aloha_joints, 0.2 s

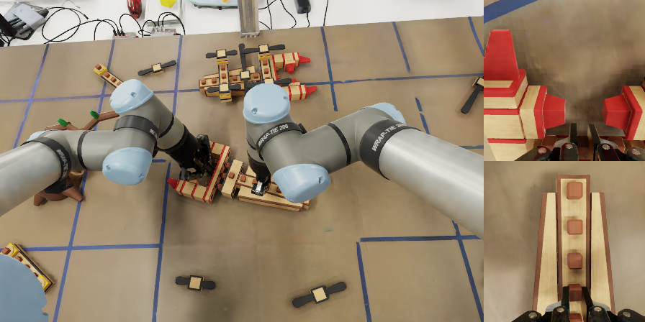R joints 112 -69 107 -124 -88 132, 445 -31 62, -9 1 -100, -94 34 9, 14. L joints -93 -113 -112 -52 69 288, 498 115 32, -14 -36 -92, 94 -34 -1, 13. Camera 181 -18 786, 41 5 -91, -2 -100 -7
[-1.629, -1.980, -1.956, -0.904, 1.207, 5.034, 0.15, 1.961, -1.202, 1.864, -2.164, -1.531, 2.311, 0.16]

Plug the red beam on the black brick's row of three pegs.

[-1.636, -1.976, -1.960, -0.902, 1.207, 5.026, 0.00, 1.961, -1.202, 1.864, -2.164, -1.531, 2.311, 0.00]
